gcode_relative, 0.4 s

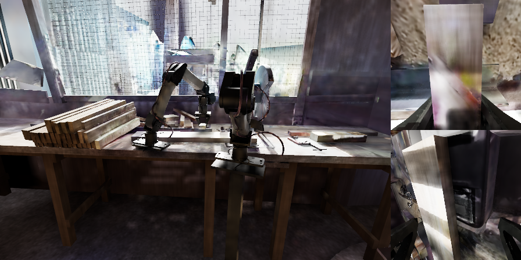R 212 -197 81, 61 16 -78, -75 -21 -63, 90. L 384 97 55, 7 1 -100, 32 -95 1, 42. Camera -741 -364 356, 88 40 -27, 42 -91 0

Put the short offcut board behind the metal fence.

T1 G91 G1 X1.7 Y-0.1 Z-0.3 A0.1 B-0.3 C-0.2 S89.6
T2 G91 G1 X15.4 Y3.3 Z19.2 A0.9 B-3.2 C-2.1 S0.0
